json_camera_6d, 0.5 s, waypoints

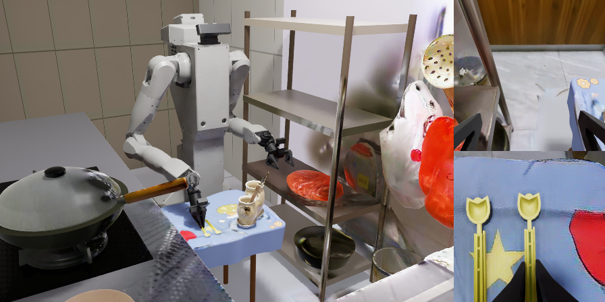R -110 331 1782, 26 92 -30, -92 14 -37, 9. L 286 73 1987, 42 65 -63, -89 16 -42, 89. Camera 938, 0 -94 -34
{"right": {"position": [-0.110, 0.331, 1.782], "rotation": [0.300, -0.367, -0.880, -0.919, 0.138, -0.371], "gripper": 0.009}, "left": {"position": [0.286, 0.073, 1.987], "rotation": [0.173, -0.739, -0.652, -0.893, 0.163, -0.420], "gripper": 0.089}}

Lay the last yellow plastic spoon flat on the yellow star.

{"right": {"position": [-0.108, 0.330, 1.783], "rotation": [0.306, -0.373, -0.876, -0.916, 0.135, -0.378], "gripper": 0.004}, "left": {"position": [0.286, 0.075, 1.988], "rotation": [0.173, -0.739, -0.652, -0.893, 0.162, -0.421], "gripper": 0.089}}
